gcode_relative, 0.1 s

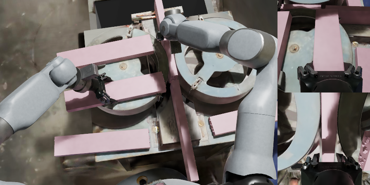R 670 -297 100, 37 -9 -93, 18 98 -2, 48. L 482 -3 145, -10 -53 -84, -99 13 3, 83. Camera 98 28 1255, 30 -10 -95, -33 -94 0

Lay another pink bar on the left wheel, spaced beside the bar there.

T1 G91 G1 X0.0 Y0.0 Z0.0 A0.0 B0.0 C0.0 S44.0
T2 G91 G1 X0.0 Y0.0 Z0.0 A0.0 B0.0 C0.0 S48.3
